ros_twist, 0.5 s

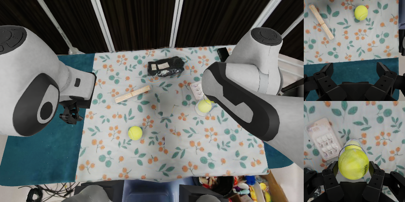R 470 -241 210, 0 0 -100, -100 0 0, 60. L 341 247 320, 3 2 -100, -100 2 -3, 85. Camera 169 -2 851, 36 3 -93, 8 -100 -1

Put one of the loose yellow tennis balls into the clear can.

right_twist: {linear: {x: 0.001, y: 0.000, z: -0.046}, angular: {x: 0.00, y: 0.00, z: 0.00}}
right_gripper: {position: 0.020}
left_twist: {linear: {x: 0.000, y: 0.000, z: 0.000}, angular: {x: 0.00, y: 0.00, z: 0.00}}
left_gripper: {position: 0.085}
